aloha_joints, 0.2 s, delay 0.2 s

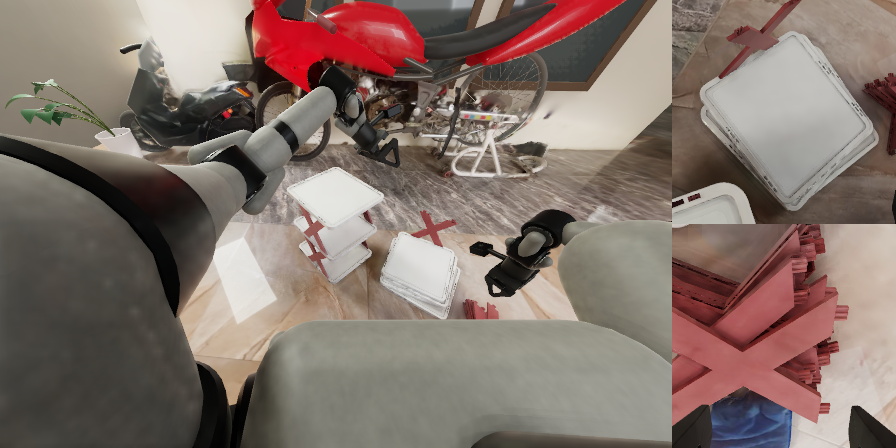R joints -10 91 -26 -124 56 67 -7, 328 -407 217, -5 -13 -99, 48 -87 9, 53. L joints -60 9 -34 -76 24 63 -57, 600 -90 468, 4 -70 -71, -90 -34 28, 89. Torso joints 35. Base. Camera 63 59 751, 70 0 -71, 0 -100 0
[-1.040, 0.150, -0.585, -1.331, 0.423, 1.108, -0.990, 0.99, -0.168, 1.591, -0.460, -2.169, 0.985, 1.172, -0.127, 0.59, 0.035, 0.000, 0.000, 0.000]

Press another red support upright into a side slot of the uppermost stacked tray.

[-1.040, 0.150, -0.585, -1.331, 0.423, 1.108, -0.990, 0.99, -0.242, 1.478, -0.525, -1.947, 1.282, 1.238, 0.077, 0.60, 0.035, 0.000, 0.000, 0.000]
